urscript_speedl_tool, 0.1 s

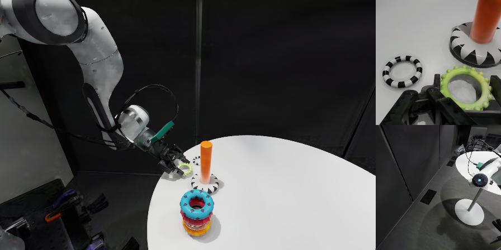R -18 516 585, 80 52 -30, -35 1 -94, 66. Camera 542, -1 47 88, 100 1 0

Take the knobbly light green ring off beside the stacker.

speedl(in_tool([-0.014, 0.004, 0.007, 0.00, 0.00, 0.00]), a=5)
rq_move(93)
